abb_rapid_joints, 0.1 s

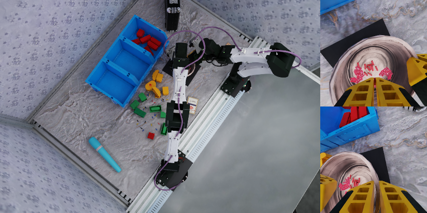R joints 12 60 19 -5 -2 24, 273 -238 65, 67 18 -72, -7 -95 -31, 6. L joints -59 134 118 -52 3 -37, 284 -161 76, 15 -34 -93, -38 -89 27, 2. Camera 87 285 1290, 11 -16 -98, -79 -61 1
T_ROB_R: MoveAbsJ [12.1,59.7,19.4,-4.7,-2.3,24.1], vmax, fine, tool0;
T_ROB_R: g_MoveTo 6.2;
T_ROB_L: MoveAbsJ [-58.8,134.0,117.5,-51.5,2.6,-37.1], vmax, fine, tool0;
T_ROB_L: g_MoveTo 2.3;

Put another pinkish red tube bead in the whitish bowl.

T_ROB_R: g_MoveTo 1.7;
T_ROB_L: MoveAbsJ [-58.8,134.0,117.6,-51.7,2.6,-37.1], vmax, fine, tool0;
T_ROB_L: g_MoveTo 14.7;
